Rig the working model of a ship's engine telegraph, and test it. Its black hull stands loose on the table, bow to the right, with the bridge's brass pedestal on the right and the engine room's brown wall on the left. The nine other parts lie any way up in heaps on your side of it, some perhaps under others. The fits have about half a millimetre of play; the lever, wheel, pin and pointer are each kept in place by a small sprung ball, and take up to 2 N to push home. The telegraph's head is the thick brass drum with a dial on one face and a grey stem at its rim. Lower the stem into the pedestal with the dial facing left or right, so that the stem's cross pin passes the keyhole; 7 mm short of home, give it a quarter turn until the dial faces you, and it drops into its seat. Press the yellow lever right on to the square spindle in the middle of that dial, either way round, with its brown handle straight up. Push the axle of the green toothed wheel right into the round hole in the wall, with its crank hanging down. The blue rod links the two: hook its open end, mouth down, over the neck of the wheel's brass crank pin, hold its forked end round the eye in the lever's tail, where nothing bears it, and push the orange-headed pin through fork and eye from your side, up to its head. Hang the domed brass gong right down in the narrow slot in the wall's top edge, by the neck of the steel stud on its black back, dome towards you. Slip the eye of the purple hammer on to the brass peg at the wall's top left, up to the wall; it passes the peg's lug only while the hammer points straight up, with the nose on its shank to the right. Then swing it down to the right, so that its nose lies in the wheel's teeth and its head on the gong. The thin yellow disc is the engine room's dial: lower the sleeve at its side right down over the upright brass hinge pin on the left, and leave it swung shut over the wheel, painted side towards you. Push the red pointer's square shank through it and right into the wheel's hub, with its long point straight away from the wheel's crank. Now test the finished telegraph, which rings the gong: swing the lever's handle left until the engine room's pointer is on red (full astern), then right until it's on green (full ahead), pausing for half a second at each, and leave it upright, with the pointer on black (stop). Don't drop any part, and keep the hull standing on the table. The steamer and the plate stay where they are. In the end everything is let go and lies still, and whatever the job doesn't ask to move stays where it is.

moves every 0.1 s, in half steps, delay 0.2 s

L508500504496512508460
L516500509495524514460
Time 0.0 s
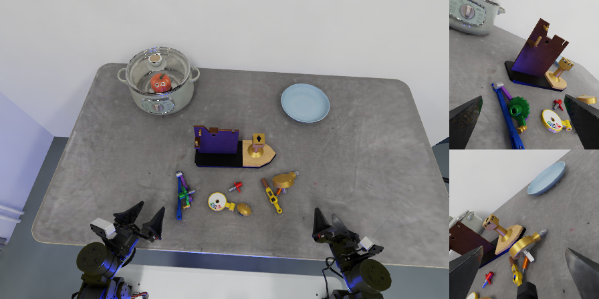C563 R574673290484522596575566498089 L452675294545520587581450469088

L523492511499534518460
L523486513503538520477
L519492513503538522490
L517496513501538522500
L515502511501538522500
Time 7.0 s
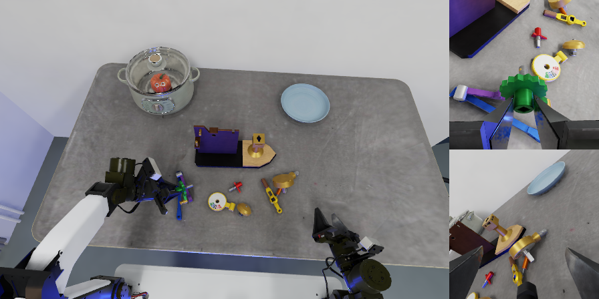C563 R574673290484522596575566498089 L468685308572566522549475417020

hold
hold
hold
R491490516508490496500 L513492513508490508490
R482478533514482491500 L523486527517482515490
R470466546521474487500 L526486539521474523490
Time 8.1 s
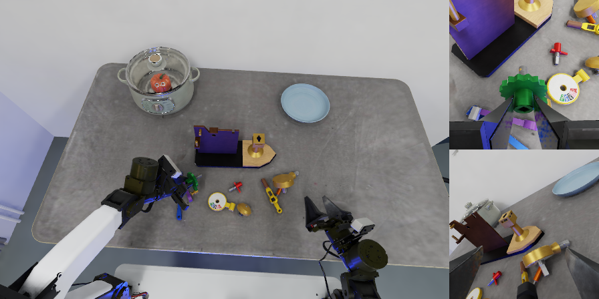C563 R566670302462512592578557525089 L478681315552572546566501425020

R454470542531468484500 L516480543527466525490
R454476540529468484500 L514478541527466525490
R452484540527468483500 L514478539527466525490
R450492539527470483500 L512476537529464525490
R448498535525470485500 L512478535529466525490
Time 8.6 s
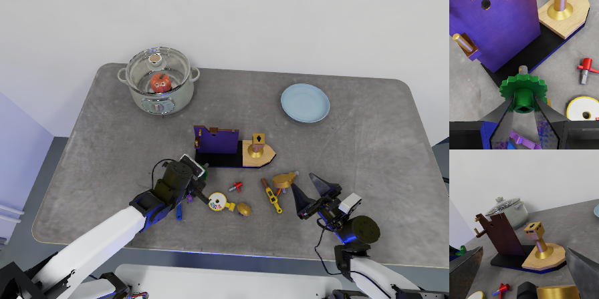C563 R556664314441499580574539555089 L484678322526570566576527441020

R448502535523470485500 L510476534529466525490
R446508535523468485500 L508476532529464525490
R444514533521468483500 L507476528529464525490
R443518531521470483500 L505478524529464527490
R447522527517472485500 L501480520527468525490
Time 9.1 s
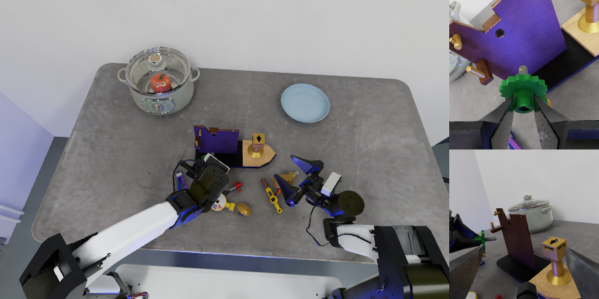C563 R543664323422493562561517578089 L491675328498558581578552465020

R463522518509480490500 L495484512521476517490
R471522514508484492500 L495482512521476517490
R473524513506486494500 L497482514521476517490
R473524511504488494500 L497484512521476517490
R480520507502490494500 L492486508517482513490
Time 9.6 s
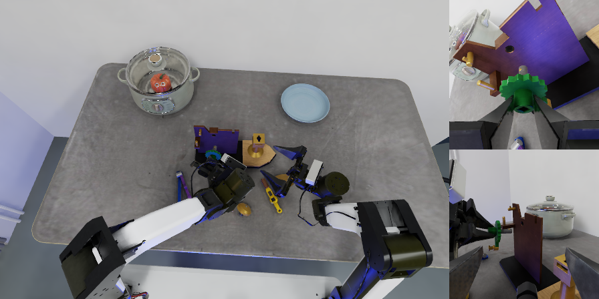C563 R533666329412493547547501588089 L494674331476544586573567486020

R490518503500494496500 L491486510514486509490
R498516500 L491486514512488507490
R498514500 L491488518510490505490
R500514500 L489488519510490505490
R500514500 L489488519510490507490
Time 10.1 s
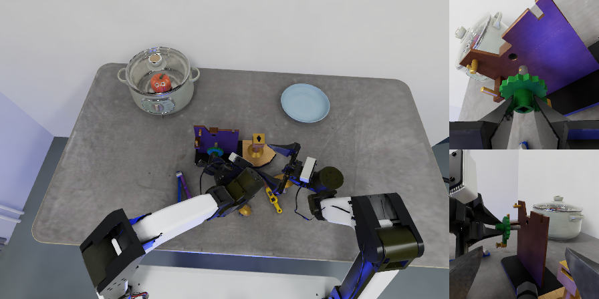C563 R531667329410494544544499590089 L495673334471540587571570492020

R500510500 L491488516510492507490
R500506500 L491488510508492506490
L490486505508492504490
L488488503508492504490
L488490501508492506490
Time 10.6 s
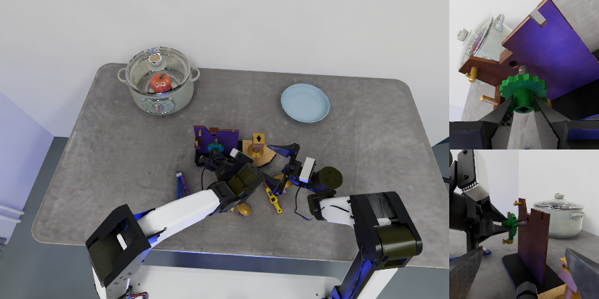C563 R531668329410494544544500590089 L495673337470539587570571493020

L488490501508492506490
L488490501508492504490
L492494500506494502490
L496496500
hold
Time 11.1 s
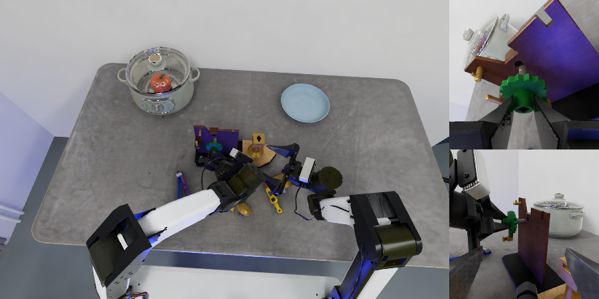C563 R531668329410494544544500590089 L494672337466535587569572497020

hold
hold
hold
L500500506
L499500512502500496490
L497500512
